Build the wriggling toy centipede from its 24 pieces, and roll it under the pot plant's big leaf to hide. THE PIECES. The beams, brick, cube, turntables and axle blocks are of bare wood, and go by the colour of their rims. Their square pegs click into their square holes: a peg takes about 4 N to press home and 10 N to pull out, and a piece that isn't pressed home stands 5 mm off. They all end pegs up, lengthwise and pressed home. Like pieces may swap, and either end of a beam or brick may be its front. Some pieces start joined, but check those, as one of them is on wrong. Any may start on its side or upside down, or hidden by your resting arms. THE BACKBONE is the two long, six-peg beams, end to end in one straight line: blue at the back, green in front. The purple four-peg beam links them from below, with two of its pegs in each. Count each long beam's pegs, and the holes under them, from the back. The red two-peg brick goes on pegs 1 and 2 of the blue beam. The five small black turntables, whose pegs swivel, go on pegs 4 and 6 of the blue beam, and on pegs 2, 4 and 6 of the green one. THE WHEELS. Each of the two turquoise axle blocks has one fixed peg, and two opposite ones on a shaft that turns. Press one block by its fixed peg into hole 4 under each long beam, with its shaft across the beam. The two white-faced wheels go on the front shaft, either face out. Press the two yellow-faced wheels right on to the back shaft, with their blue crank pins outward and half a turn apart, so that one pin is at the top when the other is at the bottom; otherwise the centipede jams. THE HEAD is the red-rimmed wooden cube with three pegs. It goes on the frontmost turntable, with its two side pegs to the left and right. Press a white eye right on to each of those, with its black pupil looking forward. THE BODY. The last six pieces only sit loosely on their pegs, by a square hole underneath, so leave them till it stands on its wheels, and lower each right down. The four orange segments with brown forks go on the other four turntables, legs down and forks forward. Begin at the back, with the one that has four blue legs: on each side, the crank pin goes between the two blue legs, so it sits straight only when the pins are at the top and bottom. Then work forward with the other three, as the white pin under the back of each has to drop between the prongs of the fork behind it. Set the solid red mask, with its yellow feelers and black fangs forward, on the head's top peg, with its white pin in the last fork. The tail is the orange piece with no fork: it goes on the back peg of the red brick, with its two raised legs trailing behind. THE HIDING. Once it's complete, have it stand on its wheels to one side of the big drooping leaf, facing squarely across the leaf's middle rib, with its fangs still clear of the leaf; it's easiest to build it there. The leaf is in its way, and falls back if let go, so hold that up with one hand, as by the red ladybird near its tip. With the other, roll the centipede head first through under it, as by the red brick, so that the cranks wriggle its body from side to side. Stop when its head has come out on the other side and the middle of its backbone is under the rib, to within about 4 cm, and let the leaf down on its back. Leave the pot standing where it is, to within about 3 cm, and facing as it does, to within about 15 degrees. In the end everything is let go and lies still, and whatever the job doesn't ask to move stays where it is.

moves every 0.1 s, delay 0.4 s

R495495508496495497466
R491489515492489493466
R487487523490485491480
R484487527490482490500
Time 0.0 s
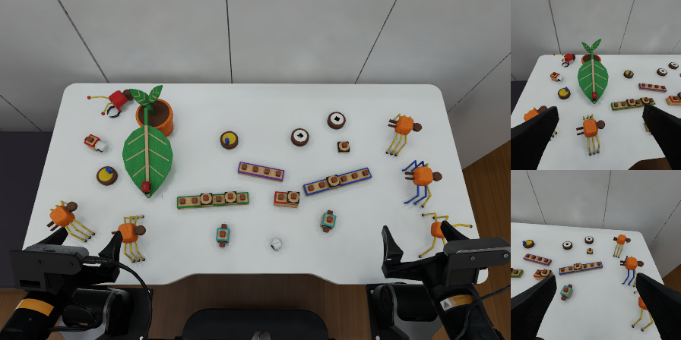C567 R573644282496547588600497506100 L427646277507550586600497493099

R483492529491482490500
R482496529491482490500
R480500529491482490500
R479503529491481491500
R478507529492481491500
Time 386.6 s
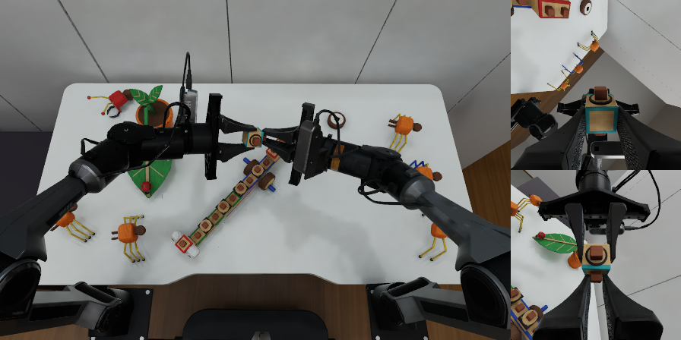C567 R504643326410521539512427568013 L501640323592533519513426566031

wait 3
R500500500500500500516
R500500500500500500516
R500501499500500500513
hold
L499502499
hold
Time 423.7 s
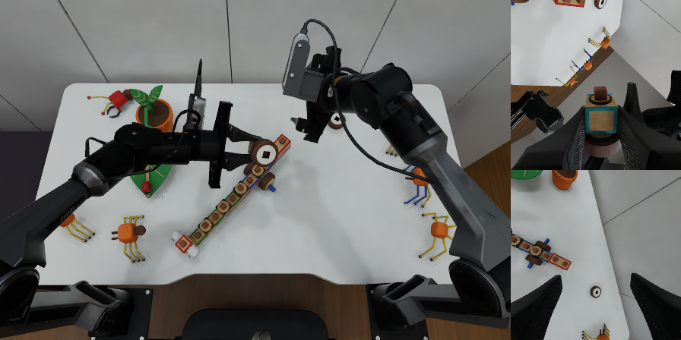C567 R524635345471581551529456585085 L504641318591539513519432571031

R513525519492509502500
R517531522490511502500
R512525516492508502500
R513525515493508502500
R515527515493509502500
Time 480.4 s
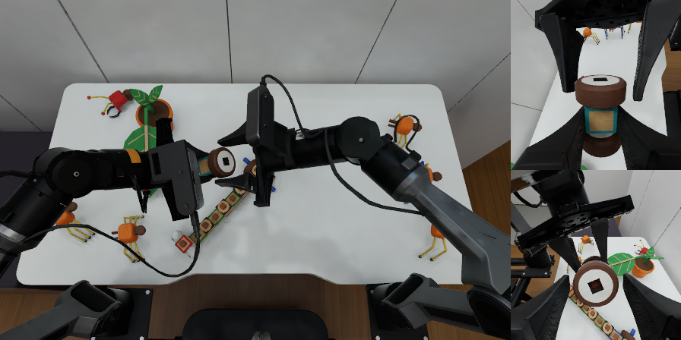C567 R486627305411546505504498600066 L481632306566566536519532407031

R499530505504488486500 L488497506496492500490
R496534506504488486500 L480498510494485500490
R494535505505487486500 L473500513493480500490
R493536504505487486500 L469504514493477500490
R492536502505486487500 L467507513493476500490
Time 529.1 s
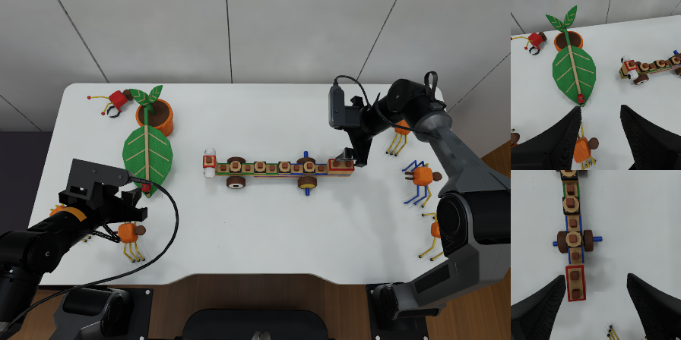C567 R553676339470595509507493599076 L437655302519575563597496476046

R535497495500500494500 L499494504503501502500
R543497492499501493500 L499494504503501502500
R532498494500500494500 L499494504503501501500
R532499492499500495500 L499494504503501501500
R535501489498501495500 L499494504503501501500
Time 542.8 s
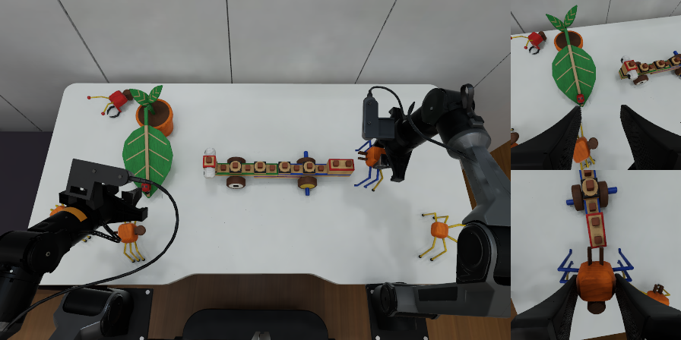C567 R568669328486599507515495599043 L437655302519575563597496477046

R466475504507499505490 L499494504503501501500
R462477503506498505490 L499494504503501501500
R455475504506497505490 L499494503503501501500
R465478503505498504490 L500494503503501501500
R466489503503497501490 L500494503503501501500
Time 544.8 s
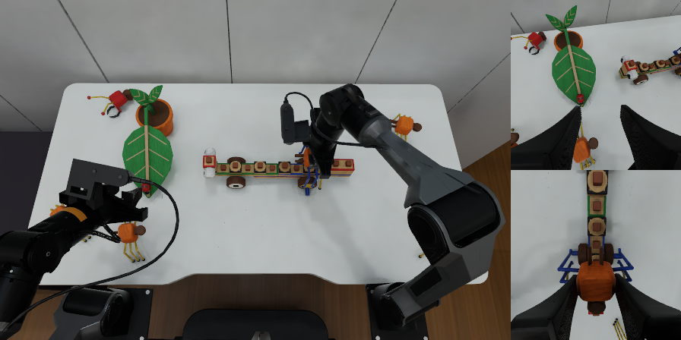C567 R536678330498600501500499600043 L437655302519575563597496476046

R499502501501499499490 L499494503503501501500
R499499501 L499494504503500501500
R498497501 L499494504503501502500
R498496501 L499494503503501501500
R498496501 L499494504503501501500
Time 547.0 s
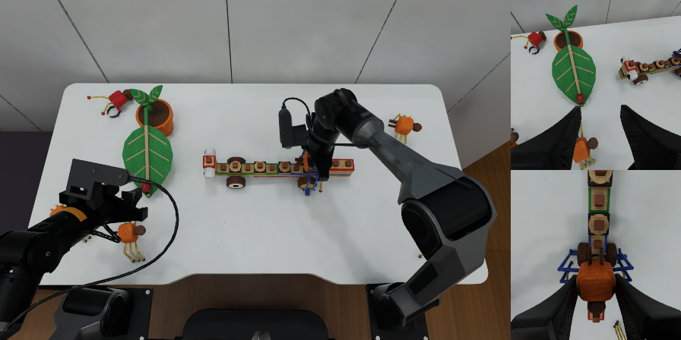C567 R536682330500600499499501600043 L437655302519575563597496476046

R499498501 L499494504503501501500
L499494504503501501500
L499494504503501502500
L499494503503501501500
L499494504503500501500
R500502501 L499494504503501502500
R500505501 L499494503503501501500
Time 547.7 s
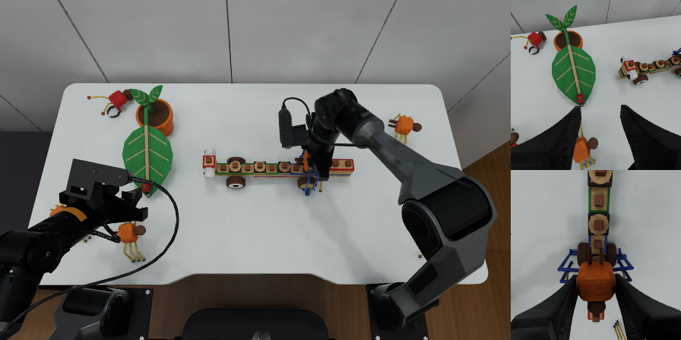C567 R536682330500600500499500600043 L437655302519575563597496476046

R500507502 L499494504503501501500
R501509501 L499494504503501502500
R502512500 L499494503503501501500
R503514499 L499494504503500501500
R503513497497501499490 L499494504503501502500
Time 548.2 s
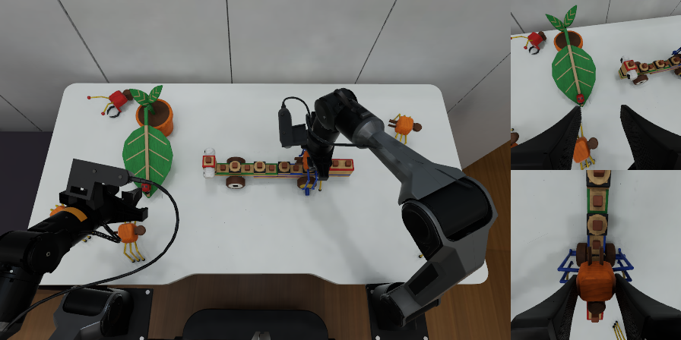C567 R536682331499600501499499600043 L437655302519575563597496476046

R503512497497501499490 L499494503503500501500
R504510496497501499490 L499494504503501501500
R504509496497501499490 L499494504503501501500
R504509496497501499490 L499494504503501502500
R504509496497501499490 L499494503503501501500
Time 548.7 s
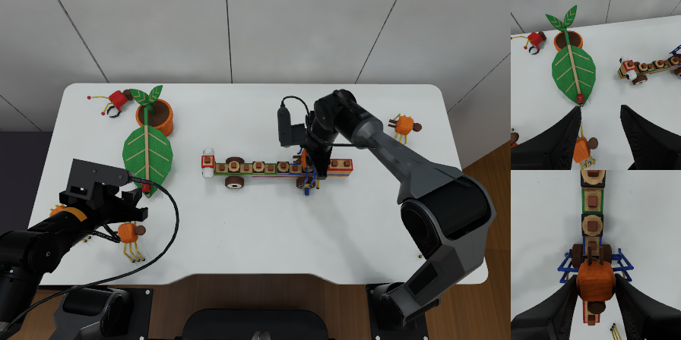C567 R535683332498600503499497600043 L437655301519575563597496476046

R504509496497501499490 L499494504503500501500
R503509496497501499490 L499494504503501502500
R503509496497501499490 L499494504503501501500
R504509496497501498490 L499494504503501501500
R504509496497501498490 L499494504503501502500
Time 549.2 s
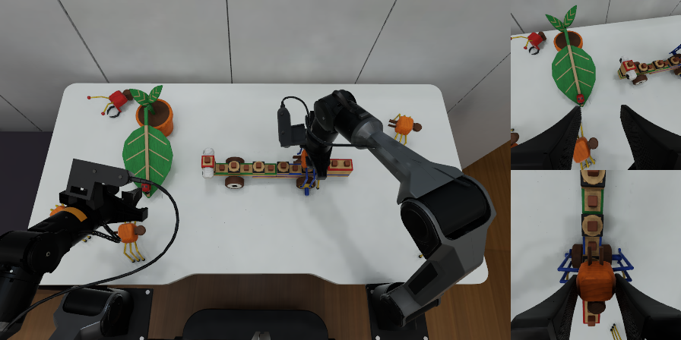C567 R535683332498600503499497600043 L437655302519575563597496476046

R504509496497501499490 L499494503503501501500
R504509496497500499490 L499494503
R504509496497500499490 L499494504503501502500
R504509496497500499490 L499494503503501501500
R504508496497501498490 L499494504503500501500
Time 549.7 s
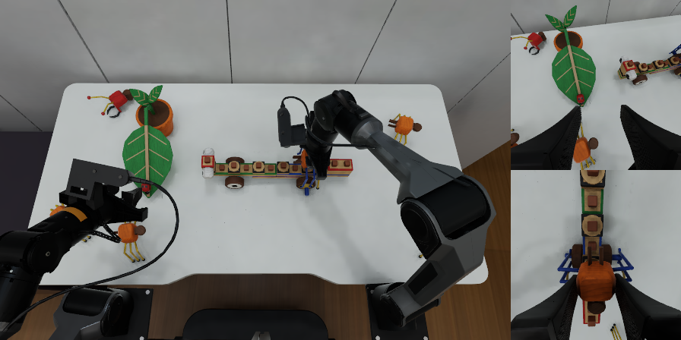C567 R535683332498600503499497600043 L437655302519575563597496476046

R504508496497500498490 L499494503503501502500
R504509496497501499490 L499494503503501501500
R504508496497500499490 L499494504503501501500
R504508496497500498490 L499494504503501502500
R504508496497501499490 L499494503503501501500
R504509496497501499490 L499494503
R504508496497501499490 L499494504503501502500
R504508496497500499490 L499494503503501501500
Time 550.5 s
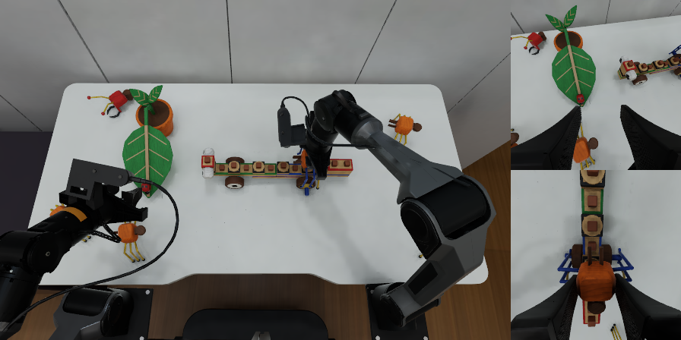C567 R535683332498600503499497600043 L437655302519575563597496476046

R504508496497500498490 L499494503503500501500
R504508496497500498490 L499494503503501502500
R504509496497501499490 L499494503503501501500
R504508496497501499490 L499494504503501502500
R504508496497501499490 L499494504503501502500
R503511495496499498490 L499494503503501501500
R503514493495497497490 L499494504503500501500
R503514493495497498490 L499494504503501502500
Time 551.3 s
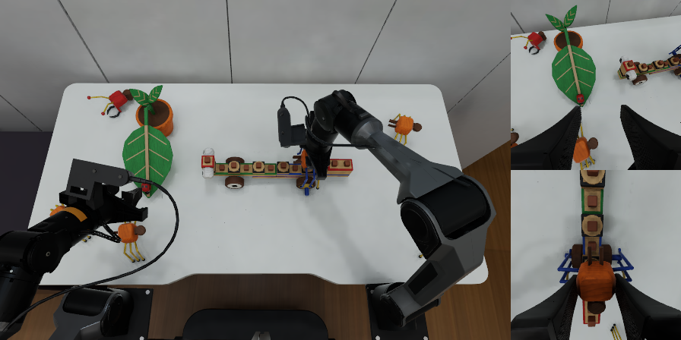C567 R535683332498600503499497600043 L437655302519575563597496476046

R503512494496497498490 L499494503503501501500
R503509494496498498490 L499494504503501501500
R503509494496499498490 L499494504503501502500
R503509494497499498490 L499494503503501501500
R503508495497499498490 L499494504503500501500
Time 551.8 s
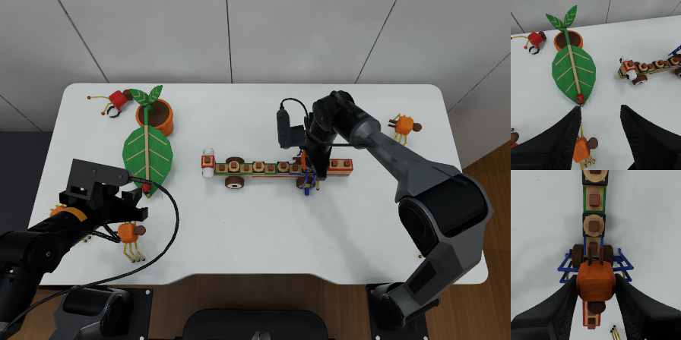C567 R535684332499600502497498600043 L437655301519575563597496477046

R503508495497499498490 L499494504503501502500
R504508495497500499490 L499494503503501501500
R504508495497500499490 L499494504503501501500
R504508495497500498490 L499494504503501502500
R504508495497500498490 L500494503503501501500
R504508495497500499490 L499494504503500501500
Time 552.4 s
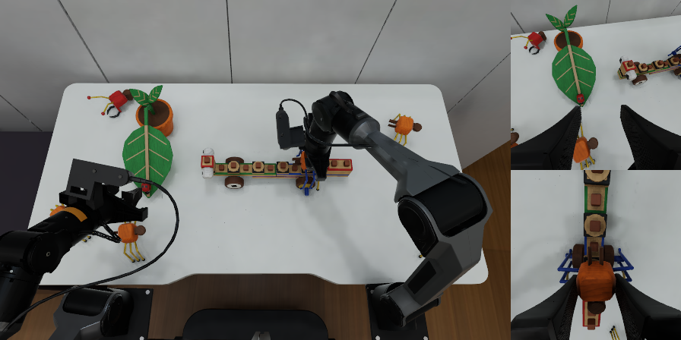C567 R535685332499600501497499600043 L437655302519575563597496477046

R504508495497500499490 L499494504503500501500
R504508495497500498490 L499494504503500501500
R504507496497500498490 L499494504503501502500
R503507496497500499490 L499494504503501502500
R503507496497500499490 L499494504503501502500
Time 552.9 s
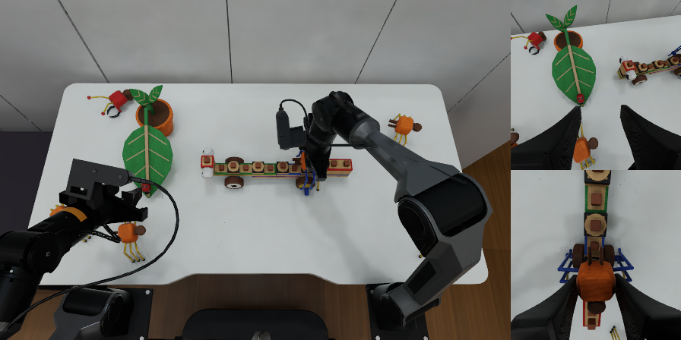C567 R535685331499600501497499600043 L437655301519575563597496477046

R504507496497500499490 L499494504503501501500
R504507496497500499490 L498494504503501501500
R504507496497499498490 L499494504503501502500
R503507496497500498490 L500494503503501501500
R504507496497500499490 L499494503
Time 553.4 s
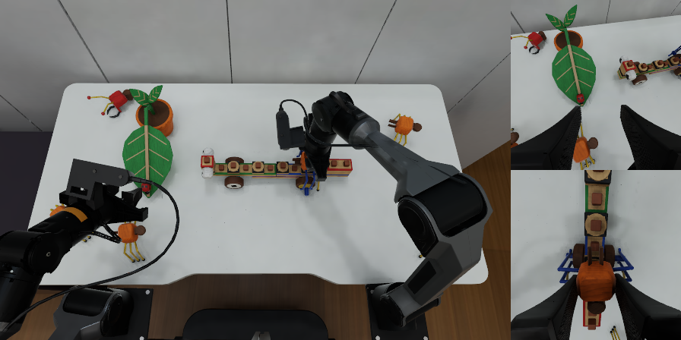C567 R535685331499600501497499600043 L437655301519575563597496477046

R504507496497500499490 L499494504503501501500
R504507496497500498490 L499494504503501501500
R504507496497500498490 L500494503503501501500
R504507496497500499490 L500494503503501501500
R503507496497500499490 L500494503503501501500
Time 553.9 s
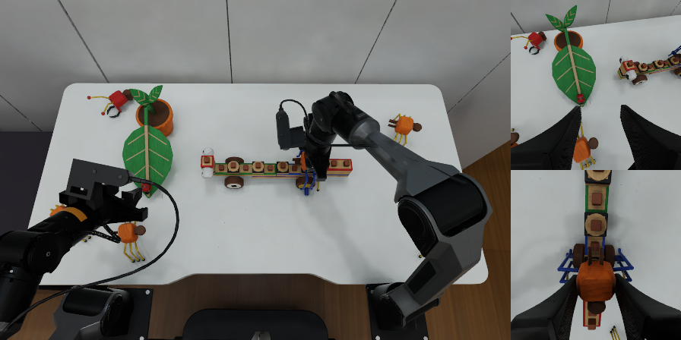C567 R535685331499600501497499600043 L437655302519575563597496476046

R503507496497500499490 L499494503503500501500
R504507496497500498490 L499494504503500501500
R504507496497500499490 L499494504503500501500
R503507496497500499490 L499494504503501502500
R504507496497500499490 L499494504503501502500
R504509494496498498490 L499494504503501502500
R504511493496497498490 L499494504503501501500
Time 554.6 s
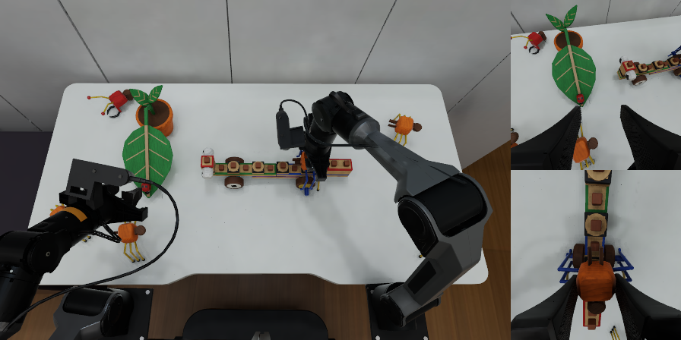C567 R535685331499600501497499600043 L437655302519575563597495477046

R504511493496498498490 L499494504503501501500
R504510494496499498490 L499494504503501502500
R503510494496499498490 L499494503503501501500
R503509494496499498490 L499494504503500501500
R503508495496499498490 L499494504503501502500
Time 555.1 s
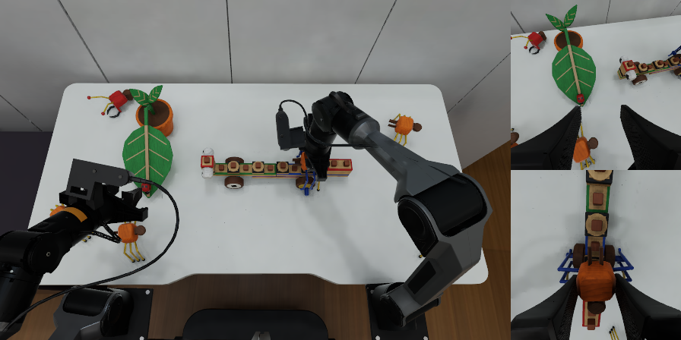C567 R535685331499600501495499600043 L437655301519575563597496476046

R503508495497499498490 L499494504503501501500
R503508495497499498490 L499494504503501501500
R503507496497499499490 L499494504503501502500
R504507495497500498490 L499494503503501501500
R504507495497500498490 L499494504503500501500
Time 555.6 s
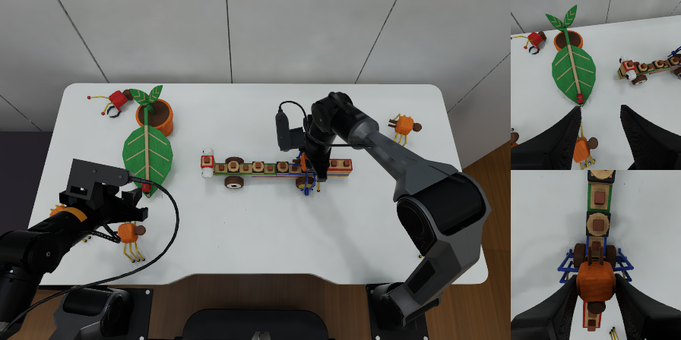C567 R535686331500600500495500600043 L437655301519575563597496476046

R504507495497500498490 L499494504503501502500
R504507495497500498490 L499494503503501501500
R504507495497500498490 L499494504503501501500
R504507495497500498490 L499494504503501502500
R504507495497500498490 L499494503503501501500
R504507495497500498490 L499494504
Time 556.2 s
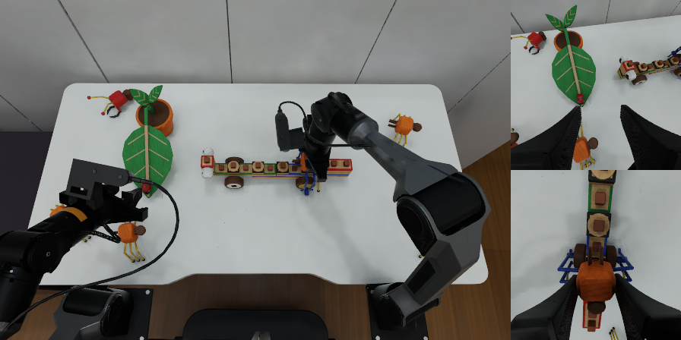C567 R535686331500600500495500600043 L437655301519575563597496476046

R503507495497500499490 L499494504503500501500
R502506496 L499494503503501501500
R502504498 L499494504503500501500
R502502499 L499494504503501502500
R501502499 L499494503503501501500
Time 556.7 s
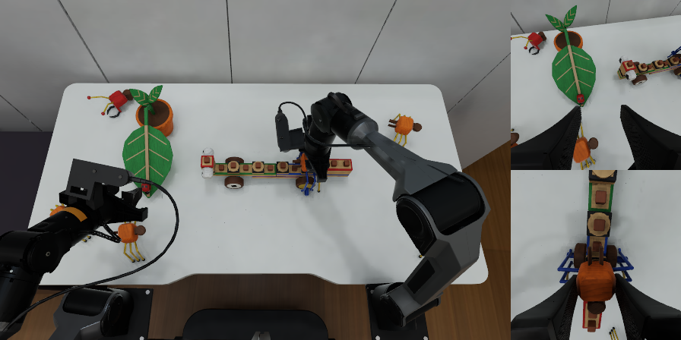C567 R535686331500600499494501600043 L437655302519575563597496476046

R501502499 L499494504503501502500
R501502499 L499494504503501502500
R501501499 L499494503503501501500
R501501499 L499494504503501501500
R501501499 L499494504503501502500
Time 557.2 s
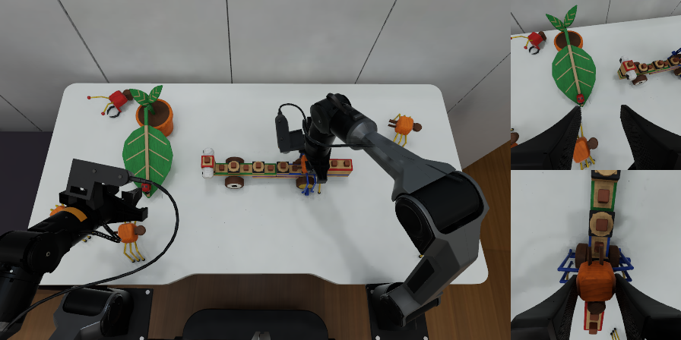C567 R536687330501600499494501600043 L437655302519575563597496476046

R501501499 L500494503503501501500
L499494504503500501500
L499494504503500501500
R501501498 L499494504503500501500
R502501497498499499490 L499494504503501502500
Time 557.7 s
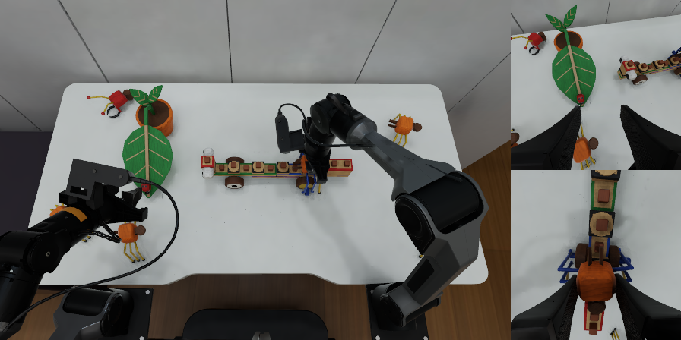C567 R536687330501600499494501600043 L437655302519575563597496476046

R502502499499500500490 L499494504503501502500
R501503500500501500490 L499494504503501502500
R501503500 L499494504503501501500
R501503500 L499493504503501501500
R501503499 L499494504503501501500
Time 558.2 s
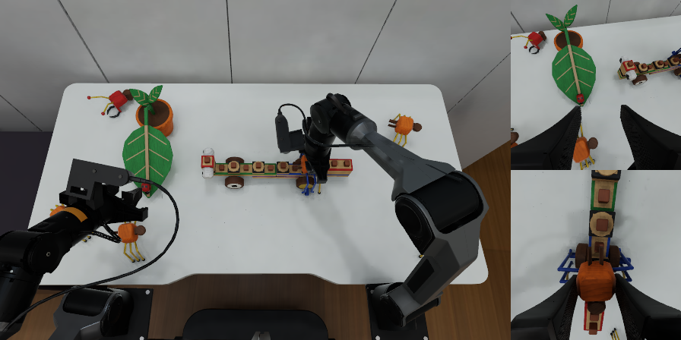C567 R536687330501600499494501600043 L437655301519575563597496477046

R501503499 L499494504503501501500
R501503499 L499494504503501501500
R501503499 L500494503503501501500
R501503499 L500494503503501501500
R501503499 L500494503
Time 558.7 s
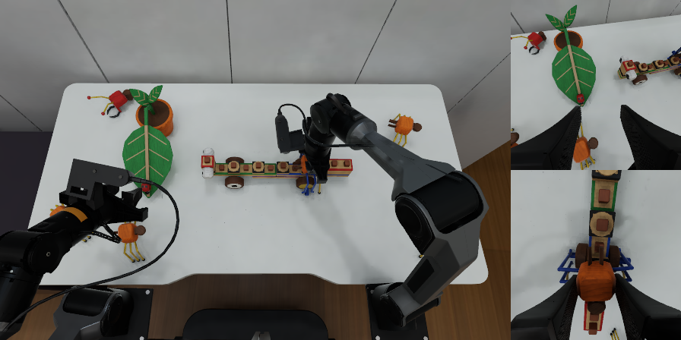C567 R536687330501600499494501600043 L437655302519575563597496476046

R501503499 L499494504503500501500
R501502499 L499494504503500501500
R501502499 L499494503503500501500
R501502499 L499494504503501502500
R501502499 L499494504503501502500
R501502499 L499494504503501502500
R501502499 L499494504503501501500
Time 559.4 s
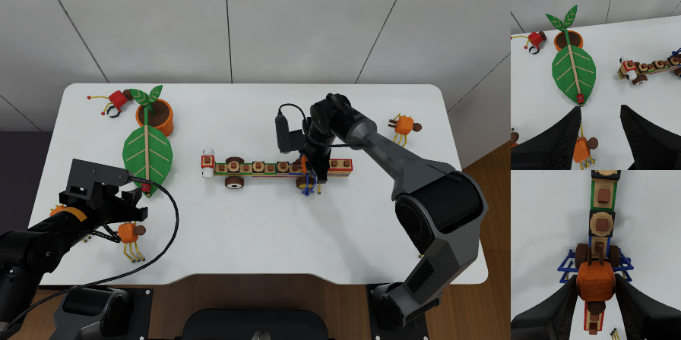C567 R536687330501600499494501600043 L437655302519575563597496477046

R501502499 L499494504503501501500
R501502499 L499494504503501501500
R501502499 L499494503503501501500
R501502499 L499494503503501501500
R501502499 L500494503503501501500
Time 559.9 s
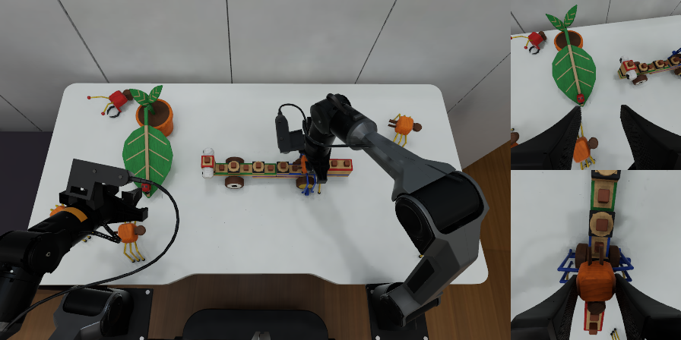C567 R536687330501600499494501600043 L437655301519575563597496476046

R501502499 L500494503503501501500
R501502499 L500494503503501501500
R501502499 L499494503503500501500
R501502499 L499494504503500501500
R501502499 L499494504503501501500
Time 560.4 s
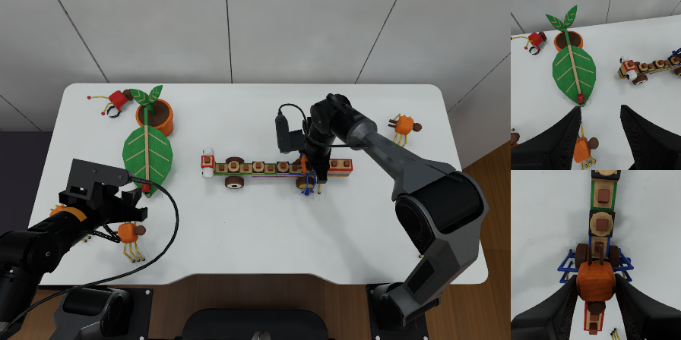C567 R536687330501600499495501600043 L437655302519575563597496476046

R501502499 L499494504503501502500
R501502499 L499494503503501502500
R502501498 L499494503503501501500
R502500497498500499490 L499494504503501501500
R501502499499501500490 L499494504503501501500
R501503500 L500494503503501501500
R501503501 L500494503503501501500
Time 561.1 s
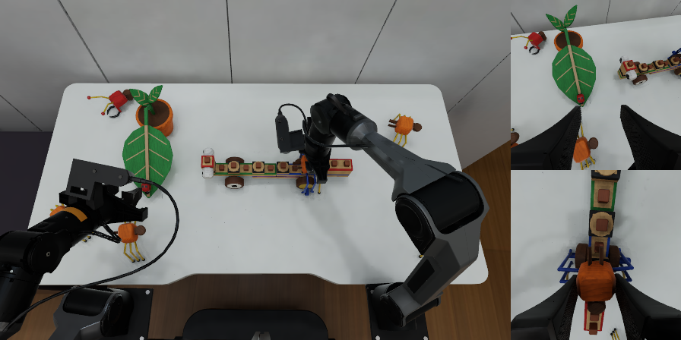C567 R536687330501600499495501600043 L437655301518575563597496476046

R501503500 L499494503503501501500
R501503500 L499494504503500501500
R501503500 L499494503503501501500
R501503500 L499494503503501501500
R501503500 L499494504503501502500
R501503500 L500494503503501501500
R501503500 L499494503503500501500
R501503500 L499494504503500501500
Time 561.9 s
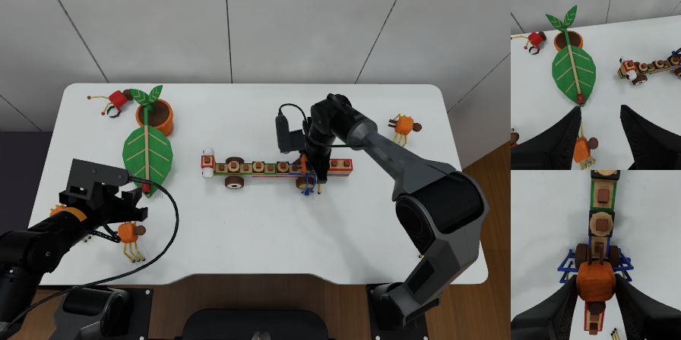C567 R536687330500600499495501600043 L437655302519575563597496476046

R501503500 L499494504503500501500
R501503500 L499494504503501502500
R501503500 L499494504503501502500
R501503500 L499494504503501502500
R501503500 L499494504503501501500
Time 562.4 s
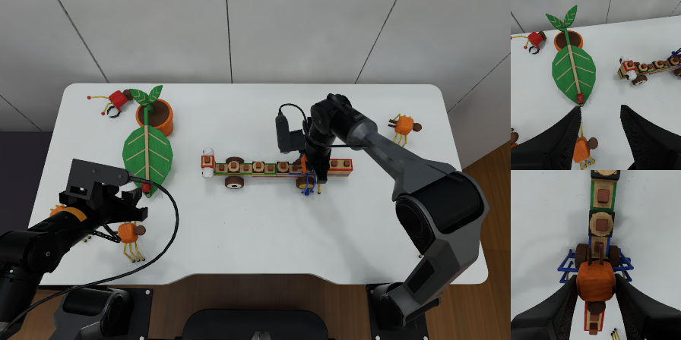C567 R536687330500600499495501600043 L437655302519575563597495477046

R501503500 L499494504503501501500
R501503500 L499494504503501502500
R501503500 L499494503503501501500
R501503500 L499494504503500501500
R501503500 L499494504503501502500
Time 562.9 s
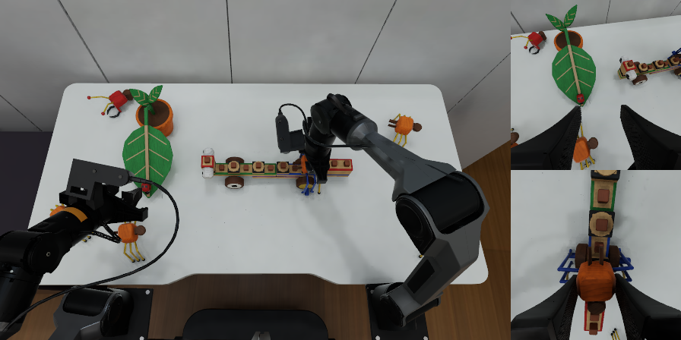C567 R536687330500600499495501600043 L437655301519575563597496476046

R501503500 L499494504503501501500
R501503500 L499494504503501501500
R501503500 L499494504503501502500
R501503500 L499494503503501501500
R501503500 L499494504503500501500
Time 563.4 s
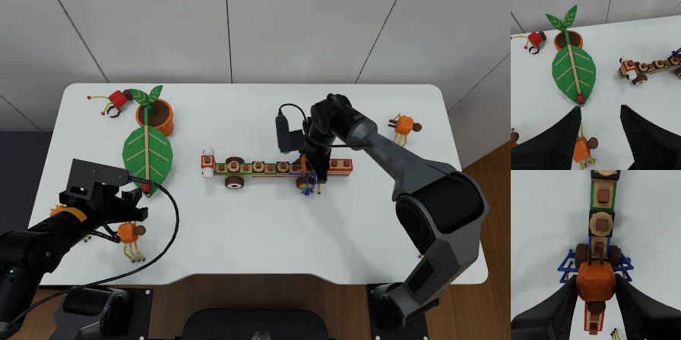C567 R536687330500600499495501600043 L437655301519575563597496477046

R501503500 L499494504503501501500
R501503500 L499494503503501501500
R501503500 L499494504503501502500
R501503500 L500494503503501501500
R501503500 L499494503503500501500
R501501500 L499494504503500501500
R501499500 L499494504503500501500
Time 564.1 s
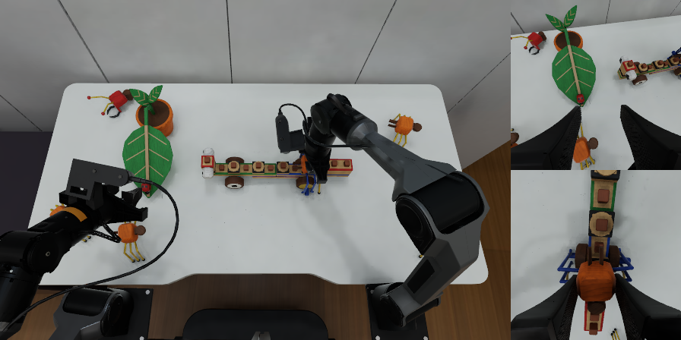C567 R536687330500600499495501600043 L437655302519575563597496476046

R501498500 L499494504503501502500
R501496501500501500490 L499494504503501502500
R500494502 L499494504503501502500
R500492503501502501490 L499494504503501501500
R500492503 L499494504503501501500
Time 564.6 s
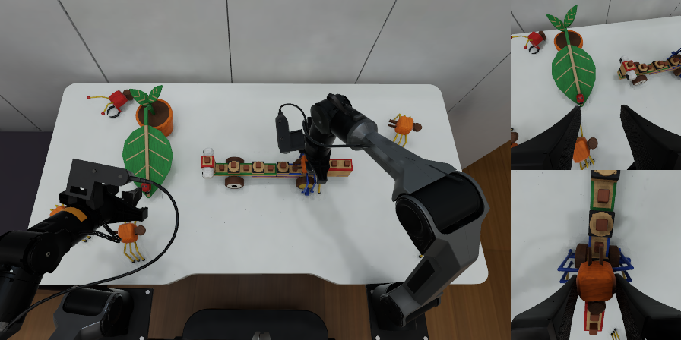C567 R536687330500600499495501600043 L437655301519575563597495477046

R500493503 L499494504503501502500
R499493503 L499494504503501501500
R499493502 L498494504503500501500
R499493503 L499494504503501502500
R499493503 L499494503503501501500
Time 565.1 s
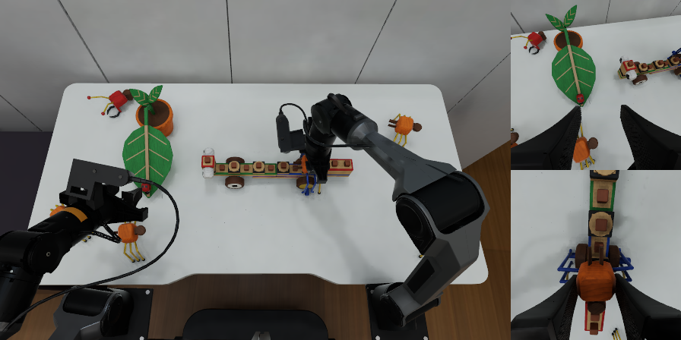C567 R536687330500600499496501600043 L437655301519575563597496476046

R499493503 L499494504503501501500
R499493502 L499494504503501502500
R498493503 L500494503503501501500
R499493502 L499494504503500501500
R499493502 L499494504503500501500
R499493502 L499494504503500501500
R499493502 L499494504503501502500
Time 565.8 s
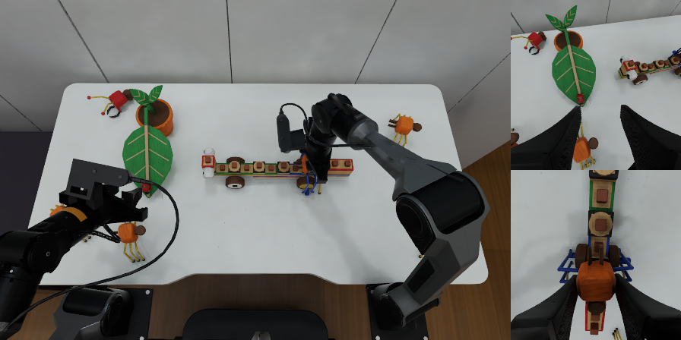C567 R536687330500600499496501600043 L437655302519575563597496476046

R499493502 L499494504503501502500
R498494502 L499494504503501502500
R498494502 L498494504503501501500
R498494503 L499493504503501501500
R498495503 L499494504503501501500
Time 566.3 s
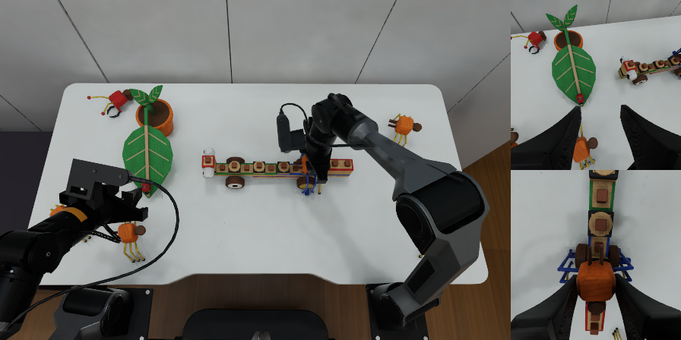C567 R536687330500600499497501600043 L437655301519575563597496477046

R498495503 L500494503503501501500
R498495503 L499494503503501501500
R498495503 L499494503503501501500
R498495503 L500494503503501501500
R498496503 L500494503503501501500
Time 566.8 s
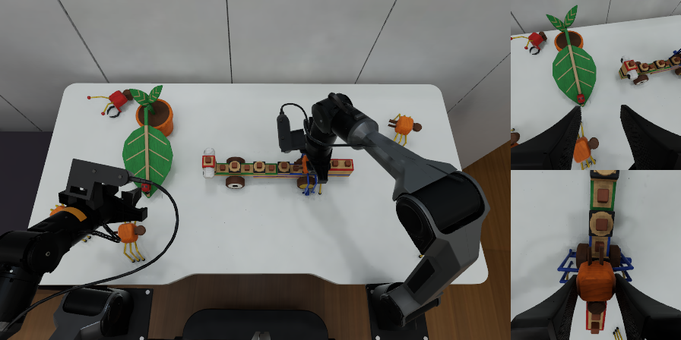C567 R536687330501600498497502600043 L437655302518575563597496476046

R498497502 L500494503503501501500
R499498501 L499494503503500501500
L499494503503500501500
L499494503503501501500
L499494504503501502500
L499494504503501502500
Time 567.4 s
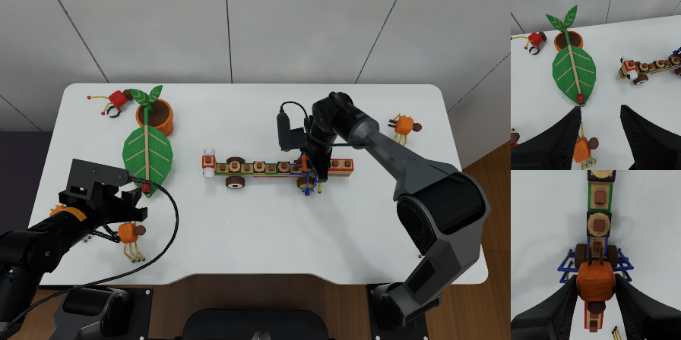C567 R536686331500600499497501600043 L437655302519575563597496476046

R500502500500501500490 L499494503503501501500
R501505500500503500490 L499494504503501501500
R501505500 L499494504503501502500
R501505500 L500494503503501501500
R501505499 L499494504503500501500
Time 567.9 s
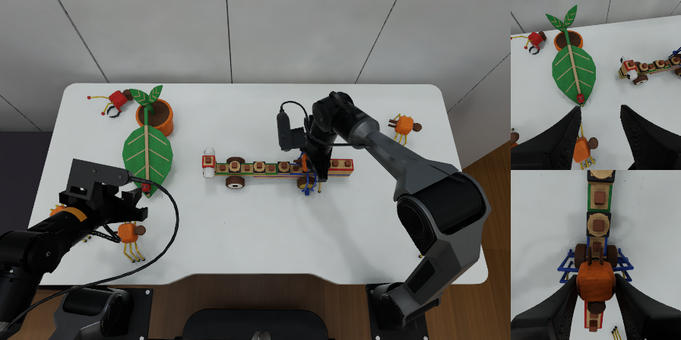C567 R536686331500600499497501600043 L437655302519575563597496477046

R501505499 L499494504503501501500
R501505499 L499494504503501501500
R501505499 L499494504503501502500
R501504499 L499494503503501501500
R500503499 L499494503503500501500
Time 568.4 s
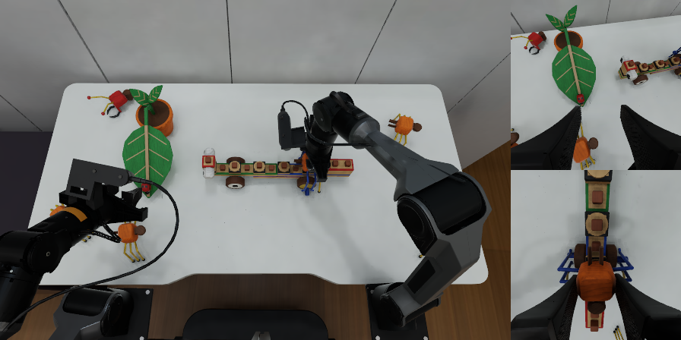C567 R536686331500600499499501600043 L437655302519575563597496476046

R500502499 L499494504503501502500
L499494503503501501500
L499494504503501501500
L499494504503501502500
L499494503503501501500
